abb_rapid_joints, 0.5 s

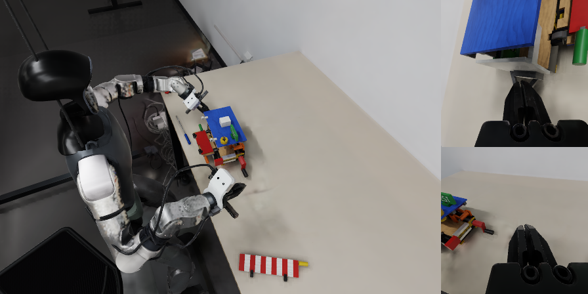R joints -2 -38 -23 -35 46 57 8, 327 -217 160, 93 22 -29, 23 -97 1, 0. L joints -47 59 -52 36 -13 -22 -41, 389 172 69, 57 -54 -62, -78 -10 -62, 0. Camera 117 -545 792, 26 58 -77, 92 -40 0
T_ROB_R: MoveAbsJ [-1.6,-37.5,-23.3,-35.1,46.0,57.2,7.5], vmax, fine, tool0;
T_ROB_R: g_MoveTo 0.0;
T_ROB_L: MoveAbsJ [-47.4,58.7,-51.8,36.3,-12.5,-22.0,-40.5], vmax, fine, tool0;
T_ROB_L: g_MoveTo 0.0;

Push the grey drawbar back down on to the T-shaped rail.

T_ROB_R: MoveAbsJ [-1.6,-37.5,-23.2,-35.1,46.0,57.2,7.5], vmax, fine, tool0;
T_ROB_L: MoveAbsJ [-48.6,56.4,-52.2,38.5,-11.6,-22.5,-39.9], vmax, fine, tool0;
